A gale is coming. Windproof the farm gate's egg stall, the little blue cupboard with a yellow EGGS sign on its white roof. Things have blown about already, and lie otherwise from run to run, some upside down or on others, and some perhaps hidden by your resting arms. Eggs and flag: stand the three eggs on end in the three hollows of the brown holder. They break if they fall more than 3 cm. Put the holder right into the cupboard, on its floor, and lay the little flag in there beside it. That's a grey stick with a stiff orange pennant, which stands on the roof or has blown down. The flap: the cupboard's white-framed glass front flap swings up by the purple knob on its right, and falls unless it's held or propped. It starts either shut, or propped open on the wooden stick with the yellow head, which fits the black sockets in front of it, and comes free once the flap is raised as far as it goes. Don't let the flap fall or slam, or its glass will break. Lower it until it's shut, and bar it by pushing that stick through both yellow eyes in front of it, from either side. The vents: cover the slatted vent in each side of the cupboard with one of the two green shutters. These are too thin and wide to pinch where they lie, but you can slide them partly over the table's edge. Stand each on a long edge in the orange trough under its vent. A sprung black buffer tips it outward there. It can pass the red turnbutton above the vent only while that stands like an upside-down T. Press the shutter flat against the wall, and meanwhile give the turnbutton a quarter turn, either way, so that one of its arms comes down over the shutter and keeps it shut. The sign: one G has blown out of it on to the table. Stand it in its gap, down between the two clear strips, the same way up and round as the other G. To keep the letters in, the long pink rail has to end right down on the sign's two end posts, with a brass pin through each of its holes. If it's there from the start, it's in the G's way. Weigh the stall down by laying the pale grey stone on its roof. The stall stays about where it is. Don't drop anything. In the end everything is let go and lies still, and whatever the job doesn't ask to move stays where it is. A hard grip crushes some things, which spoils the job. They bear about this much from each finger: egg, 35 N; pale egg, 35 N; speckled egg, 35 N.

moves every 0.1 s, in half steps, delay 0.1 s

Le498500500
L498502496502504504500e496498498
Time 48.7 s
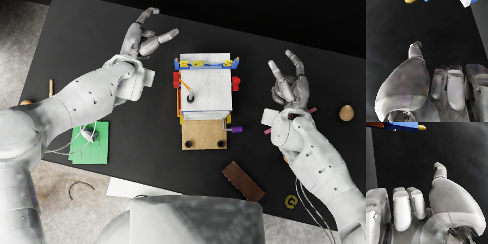C581 R561707325438497579439438450093e595664207 L483704351587522545450543576094e411644260

L493504491503508508500e490496497
L490506485503510512500e485494495
L488510481505512514500e483494494
L484512478506514518500e479492492
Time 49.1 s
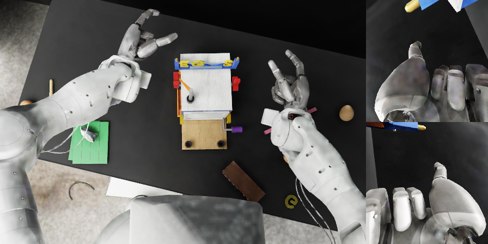C581 R561707325438497579439438450093e595664207 L482705348588526540453537580094e409643260

L479514472506516521500e475490490
L474518466508520523500e473488489
L472522461509522525500e471488489
L469524457507522527500e468486485
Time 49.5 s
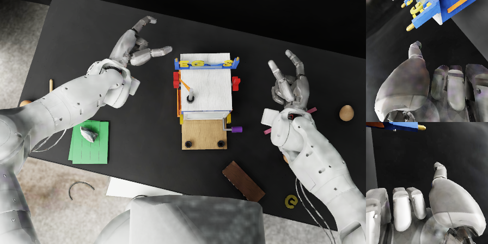C581 R561707325438497579439438450093e595664207 L478708342588537530459526587094e405641258

L463528454507524529500e466484483
L457532450507524531500e466484481
L454532446507526531500e466482479
L450534441507526533500e466482479
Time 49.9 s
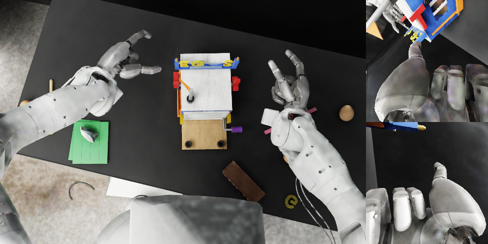C581 R561707325438497579439438450093e595664207 L471714332582555517471513595094e397638255

L444536439508526535500e466480477
L439536438508528535500e465480475
L435536436508526535500e467480473
L433534436505526534500e467478473
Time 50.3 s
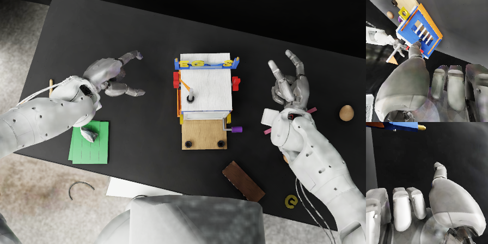C581 R561707325438497579439438450093e595664207 L460722318567574505491501600094e390634250

L431532437505526534500e469478471
L431528439507524533500e471478471
L431526439507524533500e473478471
L432522443507524531500e475478470
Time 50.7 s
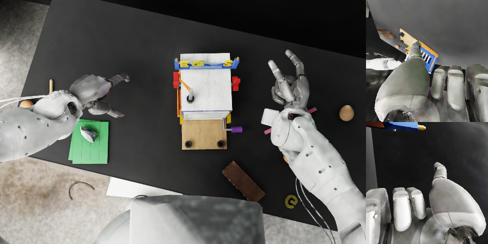C581 R561707325438497579439438450093e595664207 L444729302542591497515496599094e383628243

L434520446505522530500e477480470
L436516448505520528500e479480472
L441514452507520525500e481480472
L445510457506520523500e483482474
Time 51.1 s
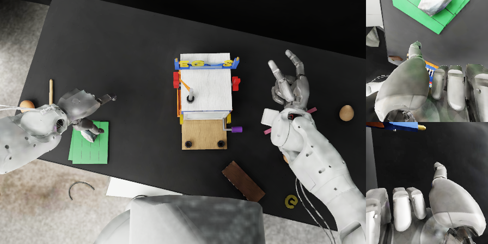C581 R561707325438497579439438450093e595664207 L430733291520598496533497594094e378624237

L450508461504516520500e485484475
L456504466506514518500e488486477
L463504470506514516500e490486481
L470502477503512514500e492490485
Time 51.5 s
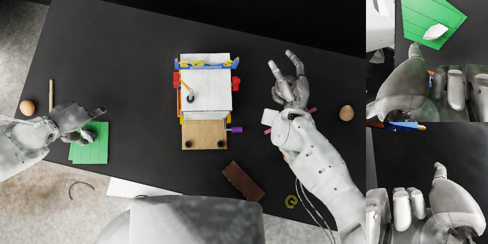C581 R561707325438497579439438450093e595664207 L421735283507600499544498590094e375621232

L476500482503508510500e493492487
L482502486503504508500e495494490
L491502491e497496494
L496500496e500498498
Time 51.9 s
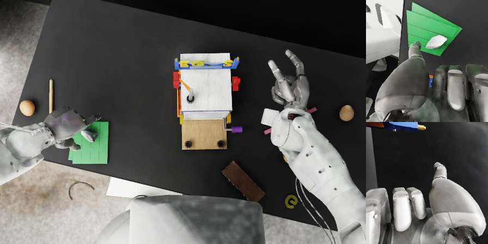C581 R561707325438497579439438450093e595664207 L416735279498600501550500586094e373619229

hold
hold
hold
hold
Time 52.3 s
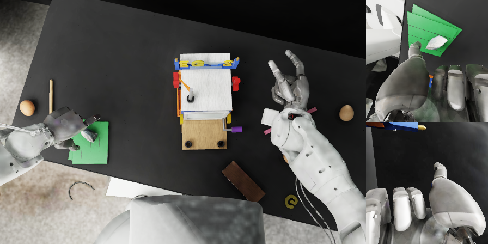C581 R561707325438497579439438450093e595664207 L416735279498600501550500586094e373619229

L500502502500504500468
L500506502500508500468
L500506500500508500491
L500506500500506500500
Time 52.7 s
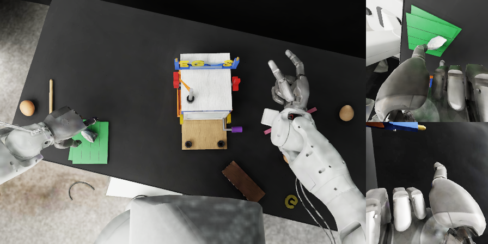C581 R561707325438497579439438450093e595664207 L416736279498600502553500585060e374619230

L500508500500506500500
L500508498500508500500
L500504500500506500500
L500504500
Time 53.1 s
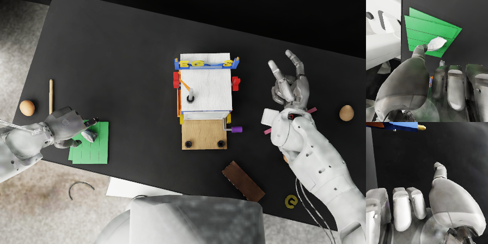C581 R561707325438497579439438450093e595664207 L415737279498600502556500583060e374620231

L500506500
L498508500
L498508500
L500506500500502500500
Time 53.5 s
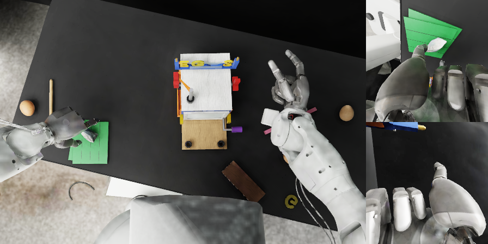C581 R561707325438497579439438450093e595664207 L415738279498600502557500582060e375621232

L500506500
L500508500
L500508500498502500500
L498506500
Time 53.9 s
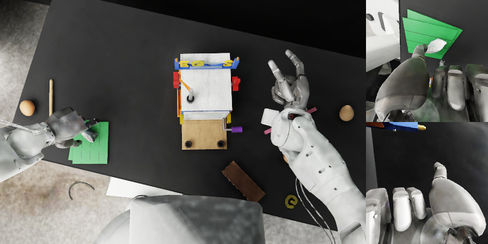C581 R561707325438497579439438450093e595664207 L415739279498600502558500582060e375622232

L498506500
L500506500500502500500
L500506500
L500508500
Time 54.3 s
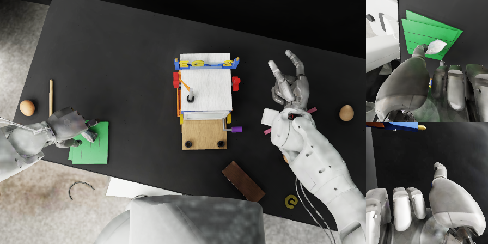C581 R561707325438497579439438450093e595664207 L415741279498600501558500581060e376622233

L500508500
L500506500500502500500
L500506500
L500506500
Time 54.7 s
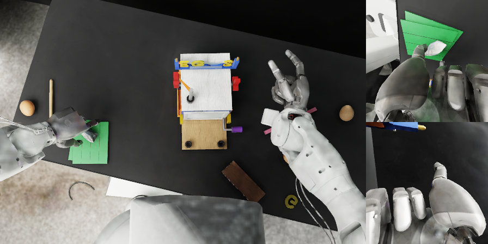C581 R561707325438497579439438450093e595664207 L415742279498600502559500581060e376623234

L498506500
L498506502500502500500
L500508502
L500508500
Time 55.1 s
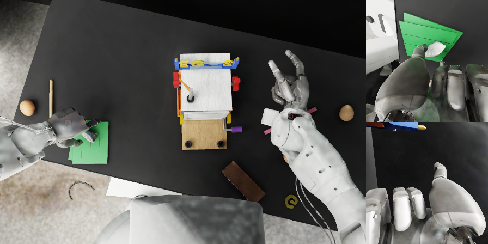C581 R561707325438497579439438450093e595664207 L415743280498600502559500581060e377624235

L500506500500502500500
L500506500
L500508500
L498508500
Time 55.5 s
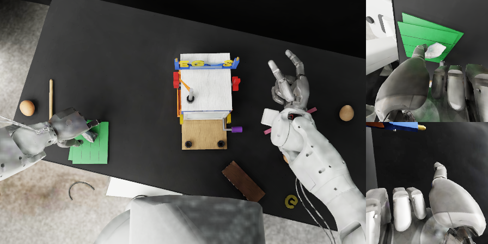C581 R561707325438497579439438450093e595664207 L415745280498600502560500580060e377625236

L498506500500502500500
L500506500
L500506500
L500506500500504500500
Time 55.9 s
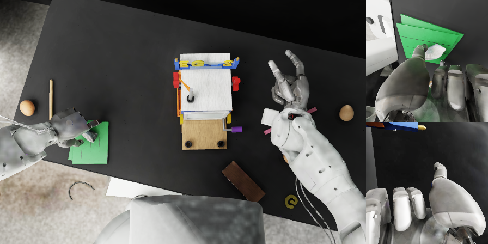C581 R561707325438497579439438450093e595664207 L415746280498600502560500580060e378626236

L500508500
L500508500
L500506500
L500504500
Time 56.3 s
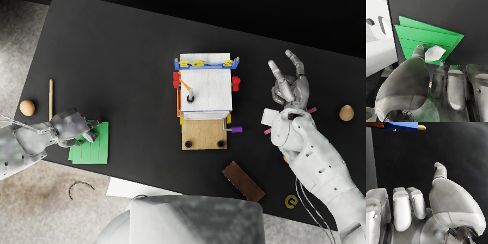C581 R561707325438497579439438450093e595664207 L415747280498600502561499579060e378627237

L500504500
L500504500
L500504500
L500504500
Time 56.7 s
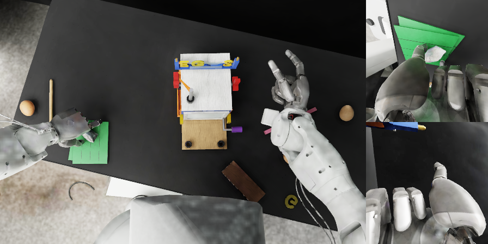C581 R561707325438497579439438450093e595664207 L415748280498600502561500579060e379628238

L500504500
L500504500
L500504500
L500506500
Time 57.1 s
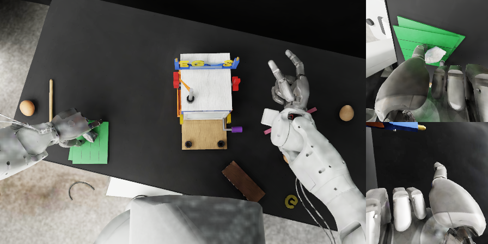C581 R561707325438497579439438450093e595664207 L415749280498600502561500579060e379628238

L500506500
L500500500
hold
L500500500
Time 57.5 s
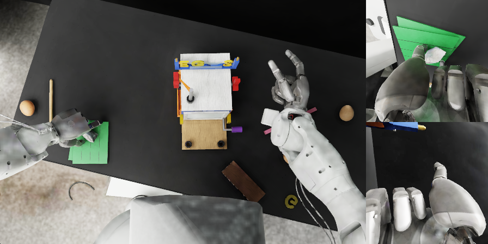C581 R561707325438497579439438450093e595664207 L415749280499600502561499579060e379628238

hold
L500498500500500500460
L500498500500500500460
L498500500500500500467
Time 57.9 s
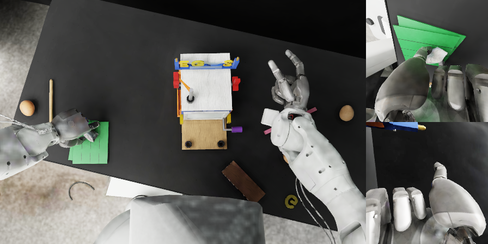C581 R561707325438497579439438450093e595664207 L415749280499600502561499579032e379628238

L498500500500502500472
L498484500500502500472
L500470500500500500472
L498450502
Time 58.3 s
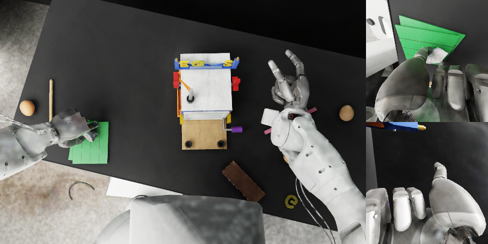C581 R561707325438497579439438450093e595664207 L415747279499600502562499579030e378627237

L498436500
L496462502
L496490502
hold
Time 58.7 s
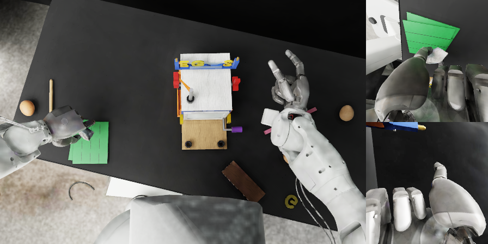C581 R561707325438497579439438450093e595664207 L415737280499600502561499579030e375621232

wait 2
L507498513e503502506
L529490545504496500490e510508517
L559478586510492501490e519514532
L588464618512488501490e529520547
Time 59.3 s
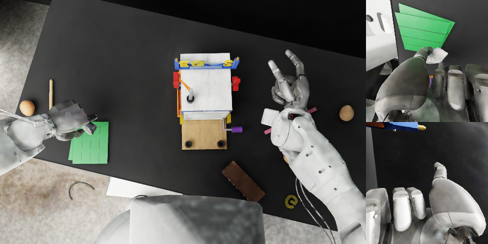C581 R561707325438497579439438450093e595664207 L417736284498600503560498580030e375621233

L616446635514486497490e540524558
L641426638514484495490e551524563
L658406631509484493490e559520568
L668390611507484491490e567516568
